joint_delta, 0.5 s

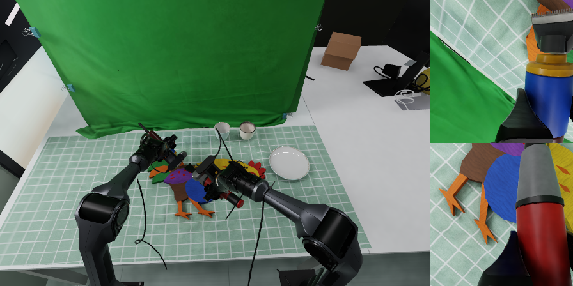R joints 45 103 -80 -8 51 1, 318 -10 128, 32 18 -93, 71 -70 11, 48. L joints -15 115 -89 13 36 111, 510 192 101, 58 1 -82, -57 72 -40, 44. Camera -54 5 859, 62 -2 -79, -3 -100 0

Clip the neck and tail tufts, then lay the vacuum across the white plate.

R450476526516488462455 L479489499509521416456
